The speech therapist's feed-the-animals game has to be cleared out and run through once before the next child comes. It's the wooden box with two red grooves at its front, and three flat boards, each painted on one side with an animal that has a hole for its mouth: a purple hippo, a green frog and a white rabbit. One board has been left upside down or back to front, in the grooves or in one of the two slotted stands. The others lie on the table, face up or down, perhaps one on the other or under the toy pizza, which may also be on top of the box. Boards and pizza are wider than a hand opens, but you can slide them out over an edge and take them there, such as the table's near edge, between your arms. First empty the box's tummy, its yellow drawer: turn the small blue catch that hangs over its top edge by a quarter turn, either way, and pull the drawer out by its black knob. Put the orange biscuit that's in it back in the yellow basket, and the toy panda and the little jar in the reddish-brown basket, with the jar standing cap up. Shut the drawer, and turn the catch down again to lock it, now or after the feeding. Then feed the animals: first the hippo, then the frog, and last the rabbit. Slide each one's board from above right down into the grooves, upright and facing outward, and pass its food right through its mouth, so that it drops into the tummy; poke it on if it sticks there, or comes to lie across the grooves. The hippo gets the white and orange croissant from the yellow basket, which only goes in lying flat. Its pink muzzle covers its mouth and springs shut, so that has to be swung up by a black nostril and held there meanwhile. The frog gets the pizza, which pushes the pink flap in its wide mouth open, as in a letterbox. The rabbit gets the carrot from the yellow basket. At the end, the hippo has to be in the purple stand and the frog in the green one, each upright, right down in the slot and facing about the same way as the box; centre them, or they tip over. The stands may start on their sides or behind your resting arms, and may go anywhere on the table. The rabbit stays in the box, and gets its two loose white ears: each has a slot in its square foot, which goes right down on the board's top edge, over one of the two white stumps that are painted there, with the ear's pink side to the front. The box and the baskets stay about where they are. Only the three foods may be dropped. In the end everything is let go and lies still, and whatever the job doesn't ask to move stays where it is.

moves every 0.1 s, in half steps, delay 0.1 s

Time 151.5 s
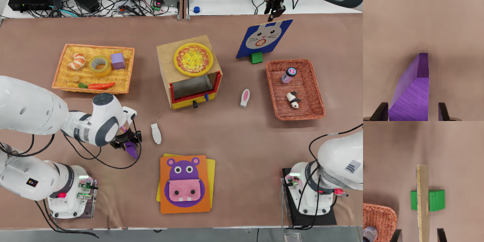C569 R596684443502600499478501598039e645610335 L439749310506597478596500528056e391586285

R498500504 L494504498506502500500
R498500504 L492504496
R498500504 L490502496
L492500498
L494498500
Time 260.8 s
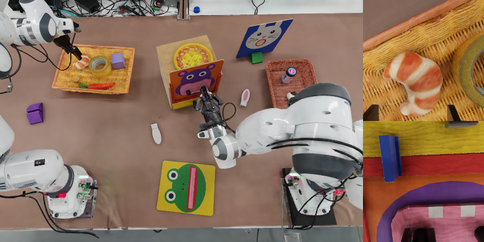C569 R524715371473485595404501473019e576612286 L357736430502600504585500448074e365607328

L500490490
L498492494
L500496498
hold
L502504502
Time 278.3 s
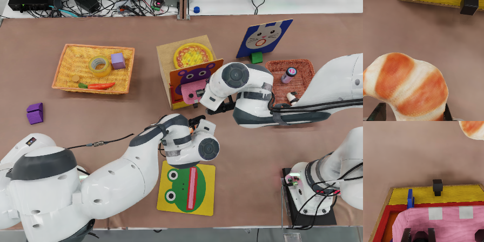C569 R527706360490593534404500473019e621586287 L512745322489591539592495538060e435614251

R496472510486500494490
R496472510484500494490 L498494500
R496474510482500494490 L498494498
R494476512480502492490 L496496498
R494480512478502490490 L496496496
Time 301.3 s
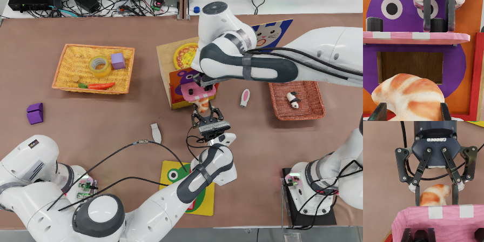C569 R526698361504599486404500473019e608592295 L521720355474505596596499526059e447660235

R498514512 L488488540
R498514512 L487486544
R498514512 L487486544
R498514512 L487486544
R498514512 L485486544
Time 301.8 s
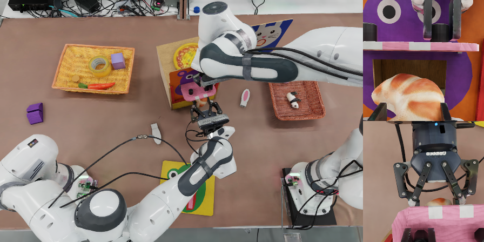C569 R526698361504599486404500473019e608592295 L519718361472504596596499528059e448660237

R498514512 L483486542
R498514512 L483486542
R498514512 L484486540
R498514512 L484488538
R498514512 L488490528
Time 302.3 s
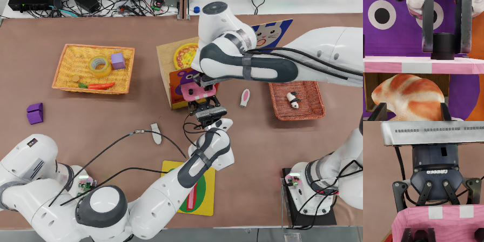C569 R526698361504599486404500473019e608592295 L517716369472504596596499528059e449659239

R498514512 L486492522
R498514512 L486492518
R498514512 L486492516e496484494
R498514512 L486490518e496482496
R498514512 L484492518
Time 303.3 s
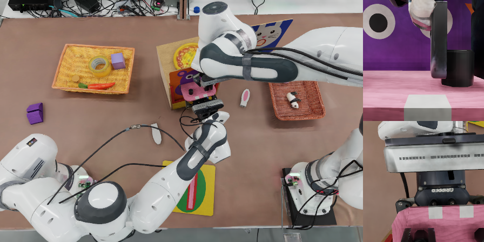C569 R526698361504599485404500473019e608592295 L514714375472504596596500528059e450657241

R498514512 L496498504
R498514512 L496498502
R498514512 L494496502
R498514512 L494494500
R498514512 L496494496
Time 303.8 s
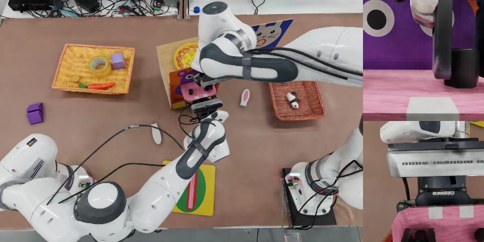C569 R526698361504599485404500473019e608592295 L513714376473506596596499527059e450656241

R498514512 L498496494
R498514512 L500498494
R498512512
R498512512
R498514512
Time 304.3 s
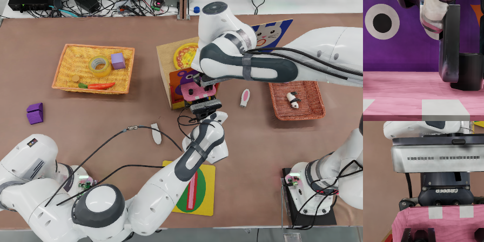C569 R526698361504599485404500473019e608592295 L513714375474505596597499526059e449656240

R498512512 L500500504
R498512512 L502502504
R498512512 L502502504500500500517
R498512512 L502502502500500500517
R498512512 L502502502500500500517
R498512512 L502502502500500500514
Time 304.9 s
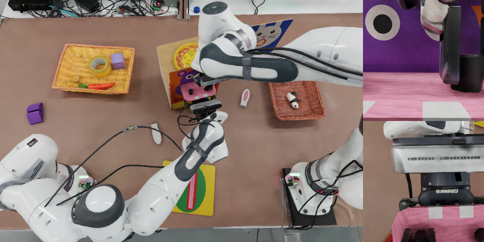C569 R526698361504599485404500473019e608592295 L513714375474505596597499526067e449656240

R498512512 L502502502
R498512512
R498512512
R498512512
R498512512
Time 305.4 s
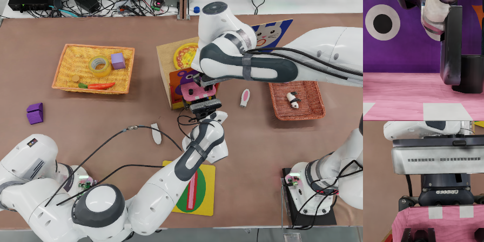C569 R526698361504599485404500473019e608592295 L513714375474505596596499526075e449656240

R498512512 L504502500
R498512512
R498512512
R498512512
R498512512
R498512512 L508500482
R498512512 L512500462
R498512512 L519498434
R498512512 L519494410
R498512512 L517490394
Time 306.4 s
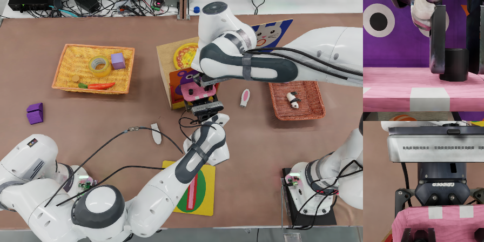C569 R526698361504599485404500473019e608592295 L516714371476505597597499524075e448656238

R498512512 L513490390
R498512512 L507494400498494500500
R498512512 L499496430496492500500
R498512512 L495498444496492500500
R498512512 L493500454494492500500e490498484
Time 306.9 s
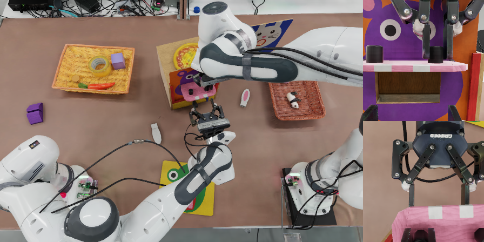C569 R526698361504599485404500473019e608592295 L521713354478502597597498522075e445656231

R498512512 L493500456494492500500
R498512512 L493498456496492502500
R498512512 L493496458496492504500
R498512512 L490496462496492504500
R498512512 L490500466496492504500
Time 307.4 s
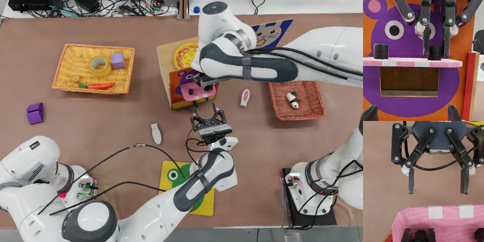C569 R526698361504599485404500473019e608592295 L523712349477504597597497523075e444656230

R498512512 L488500468496492504500
R498512512 L488500468496492504500
R498512512 L488500470496492504500
R498512512 L488500474496492504500
R498512512 L486502478496492504500
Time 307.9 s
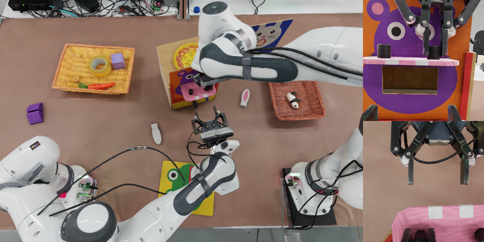C569 R526698361504599485404500473019e608592295 L524712346477503597597497523075e443656229

R498512512 L484502482496494504500
R498512512 L484502484496494506500
R498512512 L484502486496494506500
R498512512 L484502486496494504500
R498512512 L486500486496494504500
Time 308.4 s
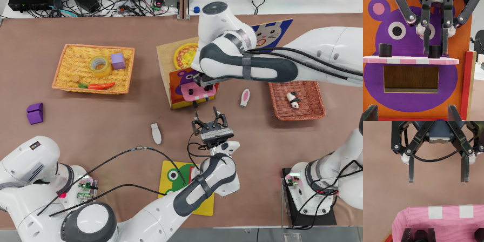C569 R526698361504599485404500473019e608592295 L523712345476504597597498524075e443656229

R498512512 L490498490
R498512512 L494498494
R498512512 L498498500
R498512512 L500498502
R498512512 L500498504
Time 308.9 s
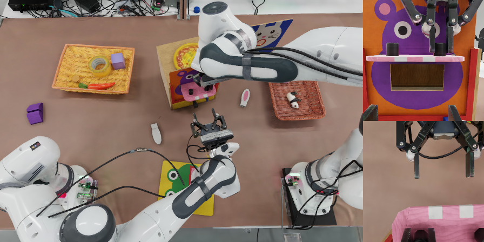C569 R526698361504599485404500473019e608592295 L522713343474505596597499526075e443656228

R498512512 L500498504
R498512512 L500498504
R498512512
R498512512
R498512512
R498512512
R498512512
R498512512
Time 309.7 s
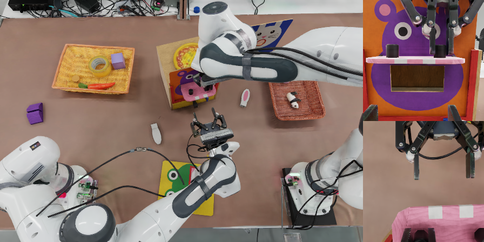C569 R526698361504599485404500473019e608592295 L521712344474505596596499526075e443656228

R498512512
R498512512
R498512512504502500521
R498512512504500500521
R498512512504502500521
R500512508502500500514
R504510498
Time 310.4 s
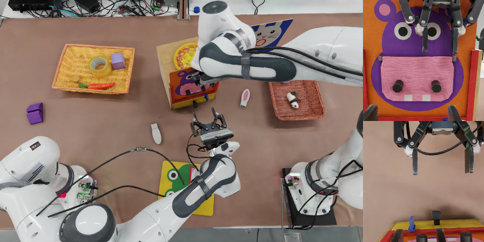C569 R525699363503599487404500473039e608592295 L521712344474505596596499526075e443655228

R506506492
R504500490
R504496490
R504496490
R504496490
R504496490
R504496492
R504496492
R506496494
R514474476
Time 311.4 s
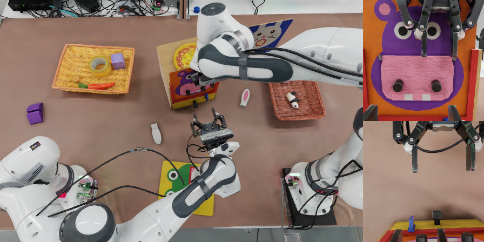C569 R525700363504599487404500473039e608592295 L522712344474505596596499526075e443655228

R520450460
R525438450500502498500
R549436445502506498500 L498488508494508504464
R569446445504510496500 L496476514486516508464
R579460451504510496500 L490468518482520510465
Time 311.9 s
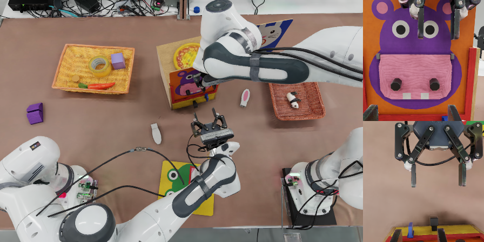C569 R527692357502599486404498473039e614589292 L523713344476507597597500524068e442654228

R591472453506510496500 L480454518480522512479
R597478455506512496500 L472450514478524514493
R592484461506512496500 L470454510480524514500
R594484463508514496500 L468458508480526516500
R594484467508514498500 L470460510478526516500
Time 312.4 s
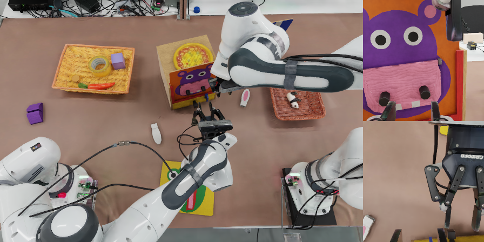C569 R541687348503599486403499477039e630585285 L523706349489519598599509509040e438641227

R590484471510514498500 L472462510480524514500
R592482473510514500500 L474460510480524514500
R594482471510516500500 L476460512478526516500
R590482475510514500500 L478462510480524514500
R592480473510514500500e595516433 L478462510478526514500
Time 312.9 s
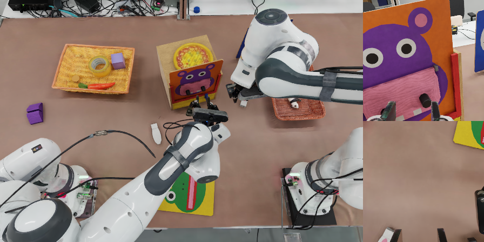C569 R558685340502599489401500484039e648584276 L521699352504533594598518489040e431625230

R596478471510514500500e595522427 L478460510478526514500
R592478473510514498500 L480462508478524514500
R570482483508512498500 L478458510474528516500
R544486493508510496500 L480454512472532518500e433396577
R526488502506508496500 L478450514468536520500e421386601
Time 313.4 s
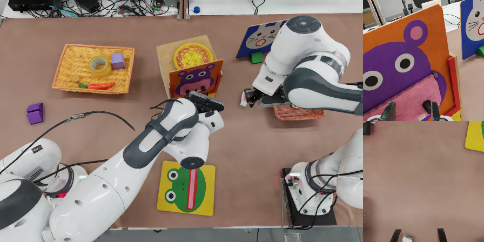C569 R570683334499600491401498488039e661587268 L519692356516546587592524470040e423610240

R516492508506506494500 L476448516466536520500
R512492512504506494500 L478450514464538520500
R512492514504506494500 L480452512462538518500
R510492512504506494500 L484454512460540518500
R506492510 L484452516460540518500
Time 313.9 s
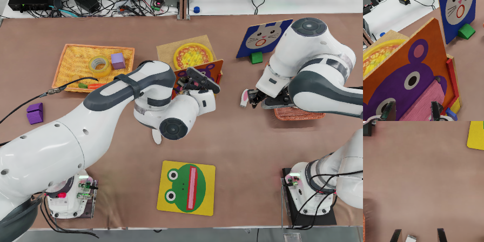C569 R572683334501600492400500491039e663588266 L515683360527565571579527445040e409593260

R502492506 L484448518462538520500
R500492504 L488442516462536518500
R498494504 L492434518464536518500
R498496502 L494432518466536518500
L494434518470536520500
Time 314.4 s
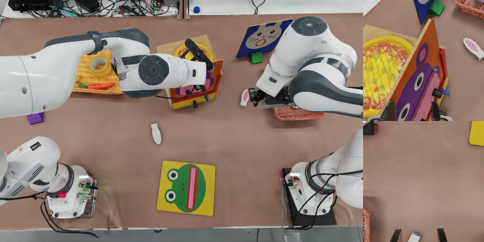C569 R572681335502600493400501492039e663588266 L511675365533583544560517422040e393586282

L496434518472536522500
L496438518476532522500
L498444520484528522500
L500456524490522522500
L504476518498512520500
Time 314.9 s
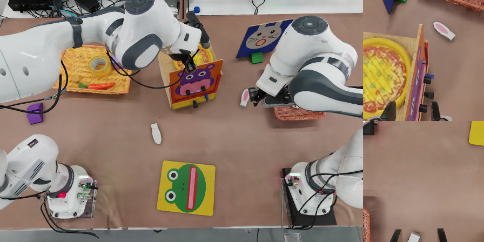C569 R572681335502600493400501492039e663588266 L508664368535592517539502408040e393586283

L506486516498510520500
L506492512498508520500
L506490514496510518500
L506488518496510518500
L506488518496510516500
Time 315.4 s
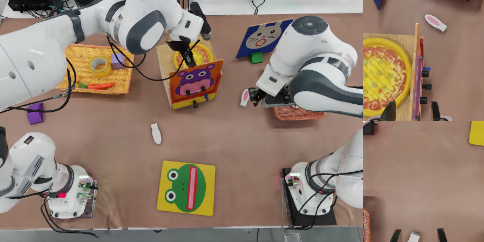C569 R572681335502600493400501492039e663588266 L508661369532594511532500405040e399588281

L506488516496510516500
L508496512498506514500
L512500510500504512500
L512506506502502512500
L512508504502500510500
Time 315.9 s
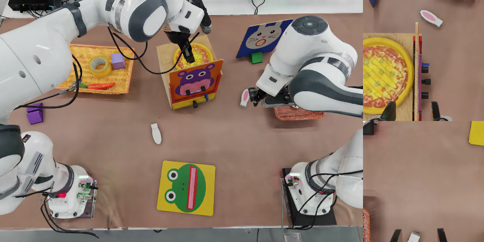C569 R572681335502600493400501492039e663588266 L507658370529596506527498404040e403589282

L512508504502500510500
L512506504502500510500
L510506506502500508500
L510508506504500508500
L506508506
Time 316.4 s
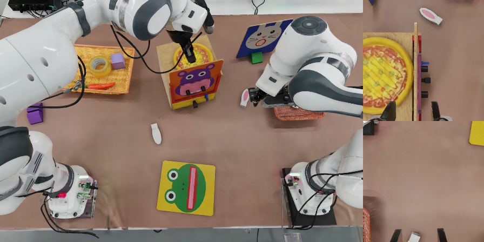C569 R572682335502600493400502492039e662588266 L508658371526596506527499404040e407591281

L502506502
hold
L496496500
L496494498
L496494498
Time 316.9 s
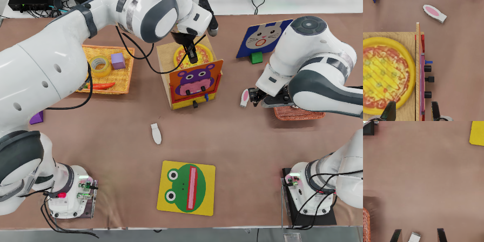C569 R572682335502600493400502492039e662588266 L509660372523597508527501404040e410592280

L496496496
L498496494
L498498494
L498498494
L498498494
L502520494
L508544496
L514568500
L518584504
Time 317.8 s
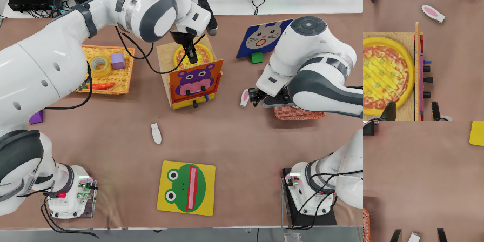C569 R572682335502600493400502492039e662588266 L509661371524597506527499404040e410592280

L516572514
L516570520506498500500
L518564522506496500500
L518562522506496500500
L516556522506498502500
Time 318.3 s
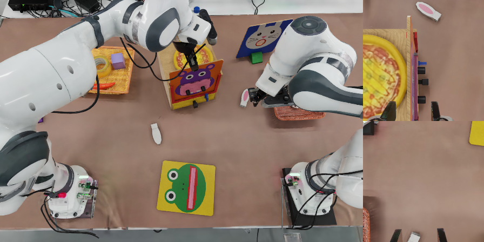C569 R572681335502600493400502492039e662588266 L511671370526597503526496404040e413593281

L514552520508498502500
L512546520508498502500
L512542520508498500500
L512542518506498500500
L512540520506498500500e532518492
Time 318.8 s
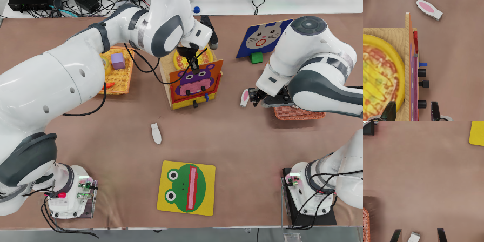C569 R572681335502600493400502492039e662588266 L512676370525597504526497404040e416595280

L510540520506498502500e532518492
L508536520508498502500
L506530522508496502500
L504522522508496502500
L504520520508498502500
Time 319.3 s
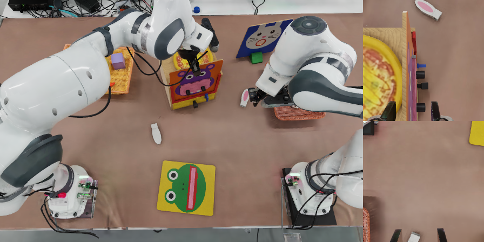C569 R572681335502600493400502492039e662588266 L513679370525597503526496404040e417596280

L504518520508498502500
L504518520508498502500
L502518518508498502500
L500514514
L500508508
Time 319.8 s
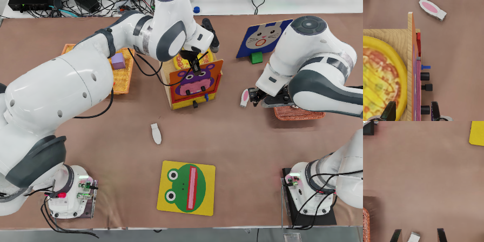C569 R572681335502600493400501492039e662588266 L514681372525597507527500404040e419597280

hold
hold
L500496496
L500496496
L500496494
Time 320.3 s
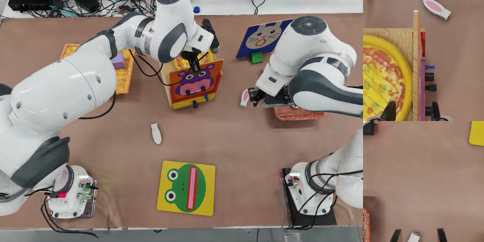C569 R572681335502600493400501492039e662588266 L514681373524597507527501404040e420598280

L502496494
L502496494
L500496494
L500496496
L500496496
L498498496
L498498496498500500460
L498498498498500500460
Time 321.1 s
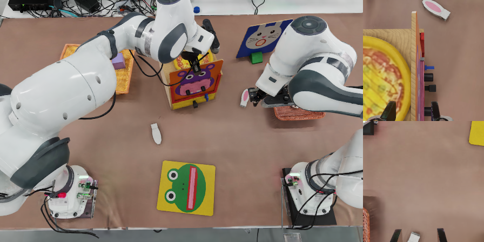C569 R572681335502600493400501492039e662588266 L514681373524597507527501404039e420598279

L498498498498500500461
L498498498498500500475
L498498498498500500489
L498498498498500500495
L498498496498500500495
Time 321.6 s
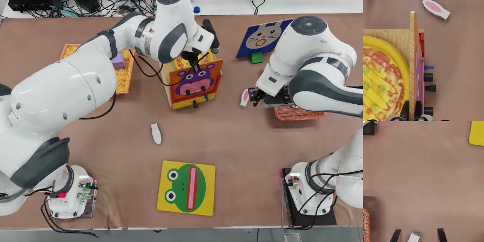C569 R572681335502600493400501492039e662588266 L514681373524597507527500404005e420598279

L498498496498500500495
hold
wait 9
R476510484500500500540 L500490500
R452518469500502500540 L500480500
R431526453502504500540 L500468500
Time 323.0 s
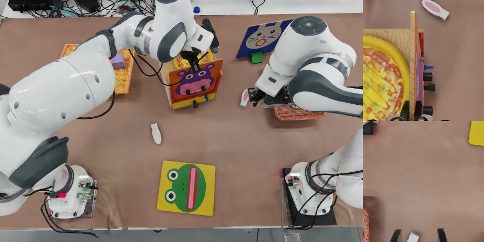C569 R570682334501600494400501491052e661587267 L513680373525597507527500404005e419597280

R419532443502508500532 L500450500
R415536439500508498520 L502430502
R417536439500510498508 L502414504
R419536443500510498500 L504406504
R419532445500510498500 L504404504
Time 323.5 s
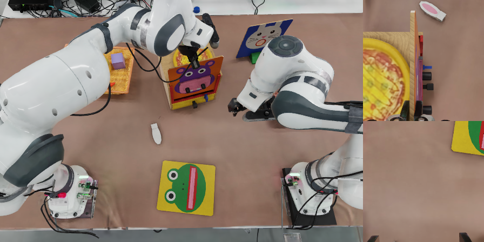C569 R557686325501600495400501493084e656586269 L513674372525597505526498403006e417596280

R417528445500510500500 L506408504
R415526445500510500500 L508412504
R413526445500510498500 L510412504504496502494
R413528445498510498500 L510414504506496502494
R411528445498510498500 L510418504506496502494
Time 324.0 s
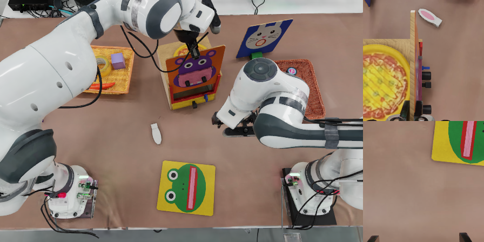C569 R541692315500600497400500496084e645584273 L512658372526597504526497403006e414594282

R411530445498510498500 L512420504506496502494
R411530445498510498500 L512420504506496502494e522512500
R411530443498510498500 L512418506506496504494e526516502
R411530443498510500500 L514416506506496504494
R411528443498510500500 L520418504506496504494
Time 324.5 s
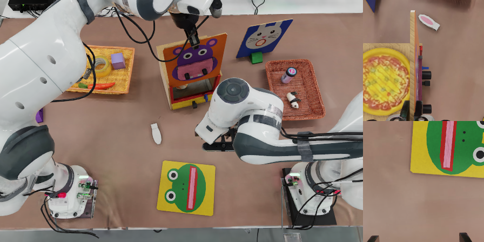C569 R526697305500600498400500500084e632584276 L511643372526596503525497403006e413594283

R411528443498510500500 L520418508506494504494
R411528443500510498500 L522418514508494502494
R411530443500510498500 L522420522510494504494
R411530445500510498500 L498442538510492504494
R413530449502510498500 L475464550510490506494
